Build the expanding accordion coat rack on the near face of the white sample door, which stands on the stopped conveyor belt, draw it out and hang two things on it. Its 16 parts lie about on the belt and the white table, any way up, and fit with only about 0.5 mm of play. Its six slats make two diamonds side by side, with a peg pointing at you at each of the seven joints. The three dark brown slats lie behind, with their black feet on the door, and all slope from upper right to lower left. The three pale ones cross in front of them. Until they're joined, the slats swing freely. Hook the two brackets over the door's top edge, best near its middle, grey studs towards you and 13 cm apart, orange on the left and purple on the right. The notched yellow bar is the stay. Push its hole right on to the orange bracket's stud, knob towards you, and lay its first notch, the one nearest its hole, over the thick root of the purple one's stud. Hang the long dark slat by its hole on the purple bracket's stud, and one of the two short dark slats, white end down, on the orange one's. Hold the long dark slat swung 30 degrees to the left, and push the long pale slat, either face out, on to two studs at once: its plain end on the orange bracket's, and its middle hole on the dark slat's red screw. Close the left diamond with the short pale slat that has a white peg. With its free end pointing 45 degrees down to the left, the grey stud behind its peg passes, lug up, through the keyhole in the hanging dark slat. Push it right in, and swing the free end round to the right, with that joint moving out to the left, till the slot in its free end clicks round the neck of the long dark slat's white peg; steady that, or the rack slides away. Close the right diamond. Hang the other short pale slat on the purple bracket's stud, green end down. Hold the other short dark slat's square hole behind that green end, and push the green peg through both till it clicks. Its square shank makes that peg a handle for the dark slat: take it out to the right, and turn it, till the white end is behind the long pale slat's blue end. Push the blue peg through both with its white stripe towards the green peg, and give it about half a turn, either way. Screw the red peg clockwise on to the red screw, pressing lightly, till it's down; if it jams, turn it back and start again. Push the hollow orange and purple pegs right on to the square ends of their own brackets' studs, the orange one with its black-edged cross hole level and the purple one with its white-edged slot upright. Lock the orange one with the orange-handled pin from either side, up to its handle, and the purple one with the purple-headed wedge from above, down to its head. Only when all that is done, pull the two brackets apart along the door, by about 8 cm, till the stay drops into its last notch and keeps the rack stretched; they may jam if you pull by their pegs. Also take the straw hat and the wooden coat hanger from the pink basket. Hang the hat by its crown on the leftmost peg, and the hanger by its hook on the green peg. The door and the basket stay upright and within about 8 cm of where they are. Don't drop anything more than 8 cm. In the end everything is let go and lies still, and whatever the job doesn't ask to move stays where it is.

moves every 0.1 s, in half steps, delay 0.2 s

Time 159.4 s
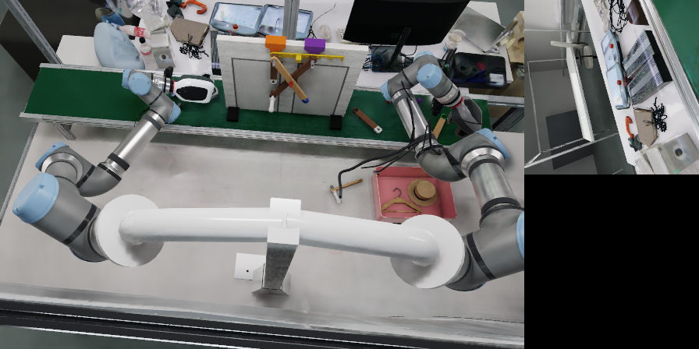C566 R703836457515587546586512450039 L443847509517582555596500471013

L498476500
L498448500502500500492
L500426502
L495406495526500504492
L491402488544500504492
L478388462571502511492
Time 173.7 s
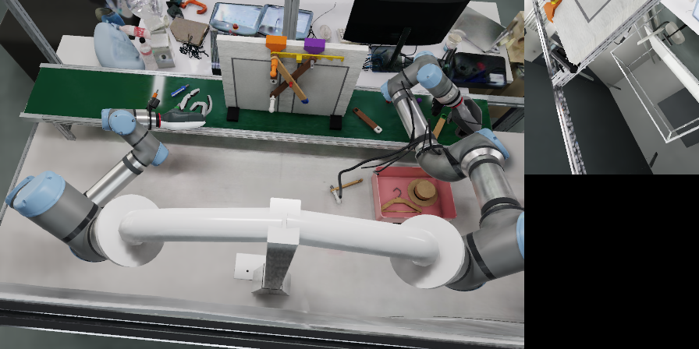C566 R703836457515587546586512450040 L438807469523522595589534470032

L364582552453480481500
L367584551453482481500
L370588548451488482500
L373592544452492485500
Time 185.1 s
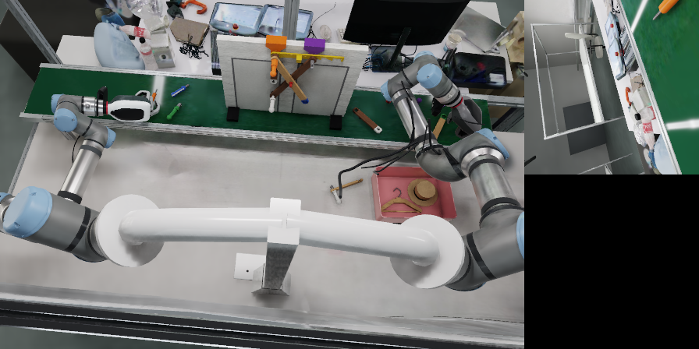C566 R703836457515587546586512450041 L381845487519574564596500472025

L498502500500500500505
L500500500500500500505
L500500500500500500505
L500502500500500500505
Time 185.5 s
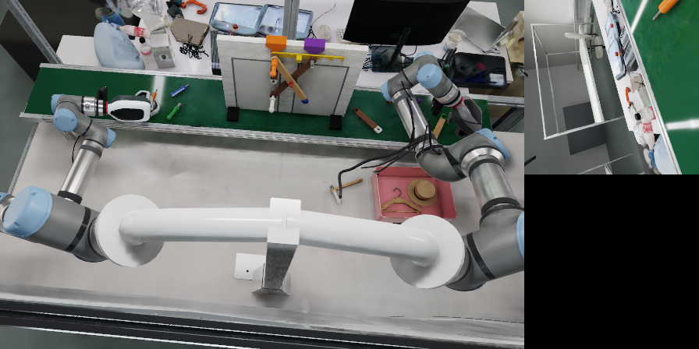C566 R703836457515587546586512450041 L381845487519574565596500471025

L502498500500500500505
L497502514500498500505
L490508526500496500505
L483516547500494500505
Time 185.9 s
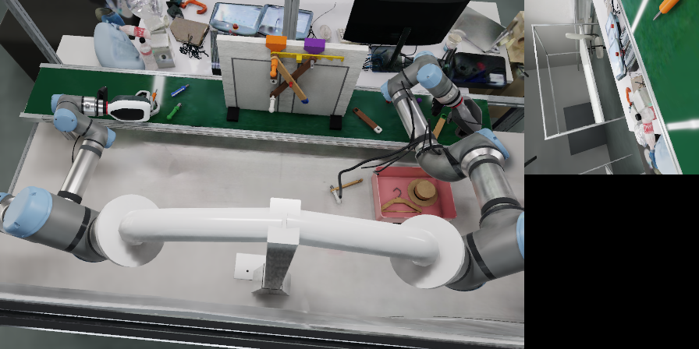C566 R703836457515587546586512450041 L381845487519574564596500472025

L480520557500492500505
L485526546500492500505
L496526528500496500505
L502526509500500500505
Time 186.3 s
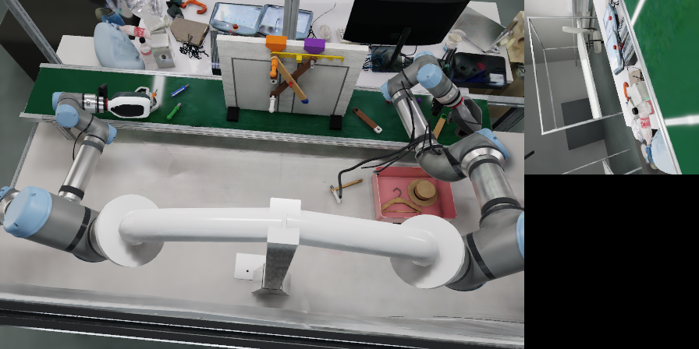C566 R703836457515587546586512450041 L377848496516574565597500476025

L503520507
L504510501
L504504501
L504500501
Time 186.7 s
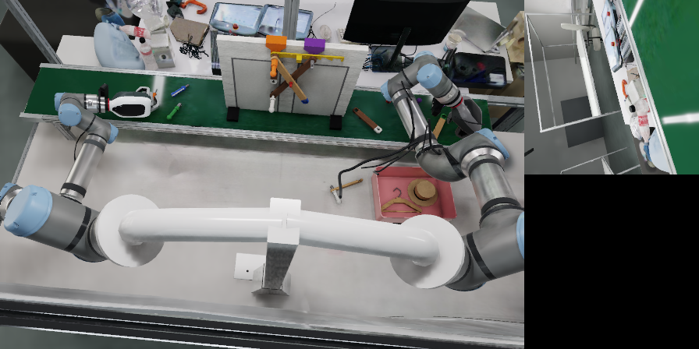C566 R703836457515587546586512450041 L377852497516574565597500476025

hold
L502500500500500500489
L502502500500500500489
L502502500500500500495
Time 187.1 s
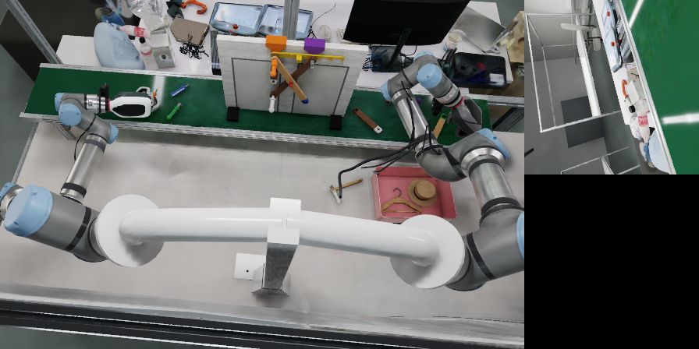C566 R703836457515587546586512450041 L377852497516574565597500476025

hold
hold
hold
hold
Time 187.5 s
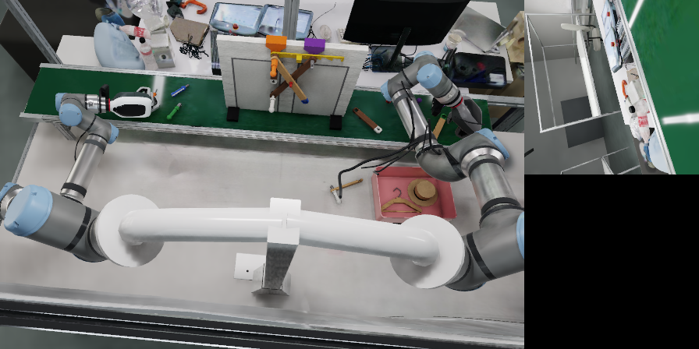C566 R703836457515587546586512450041 L377853497516574565597500476019

hold
L500504500
L500506500
L500508500
L500508500
L500508500
L500504500
hold
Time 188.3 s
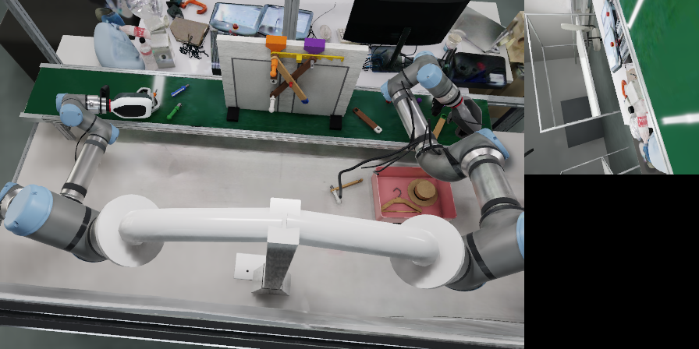C566 R703836457515587546586512450041 L378854497516574565597500476019

hold
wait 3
L500500500500500500483
L500500500500500500483
L500500500500500500491
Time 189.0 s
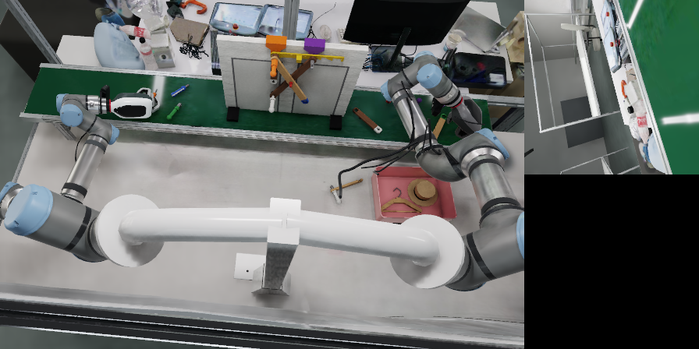C566 R703836457515587546586512450042 L378854497516574565597500476014

L500500500500500500491
L500500500500500500491
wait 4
L500490500
L500480500
L498456500
L496442499
L496446499
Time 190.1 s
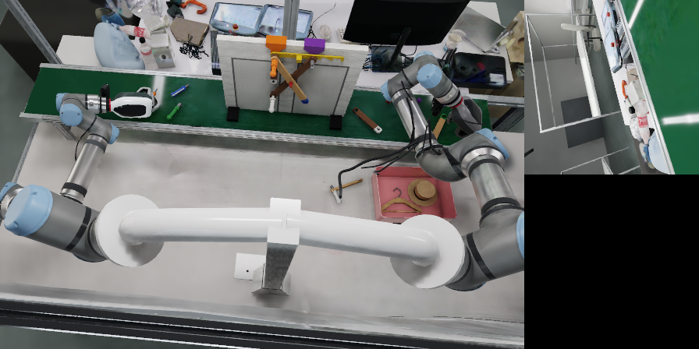C566 R703836457515587546586512450042 L378851497516574565597500476014

L496460499
L496482499
L496490499
hold
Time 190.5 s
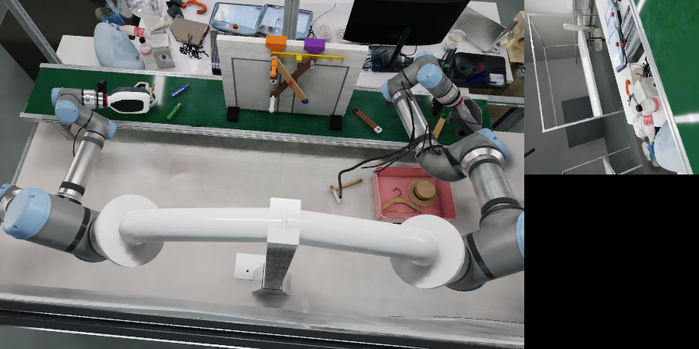C566 R703836457515587546586512450042 L378843497516574565597500476014

hold
L503494497504498499491
L507488496508496500491
L538474488526490502491
L562470482538486505491
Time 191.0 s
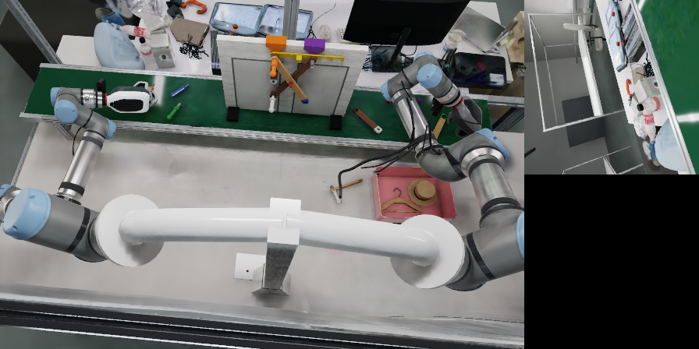C566 R703836457515587546586512450042 L378842496515573567597500477014

L590444474546478507491
L596426475541470508491
L589412471513458499491
L571420469487448485491
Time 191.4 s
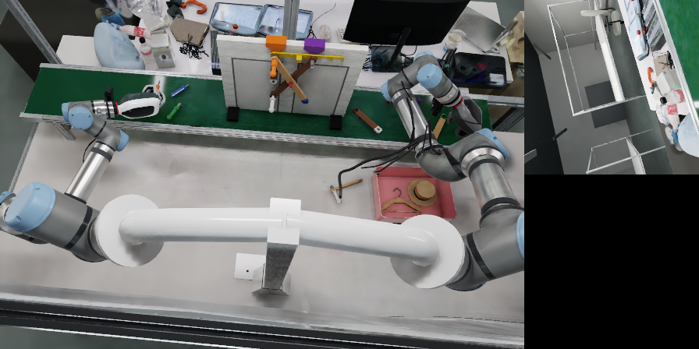C566 R703836457515587546586512450042 L392833493503555584599508491014

L547444468455446463491
L539464466445448452491
L531482466438452442491
L536484461438456440491
